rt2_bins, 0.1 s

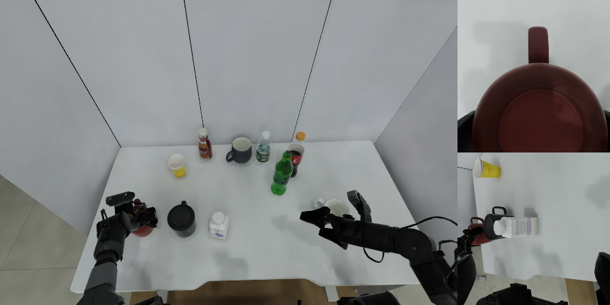R 178 -157 228, 45 65 -61, -13 -63 -76, 100. L 265 381 89, 46 11 -88, 27 -96 2, 93. Camera -63 68 844, 63 0 -78, -2 -100 -2

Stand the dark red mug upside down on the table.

0 128 128 128 128 128 128 0 128 128 124 128 128 128 47
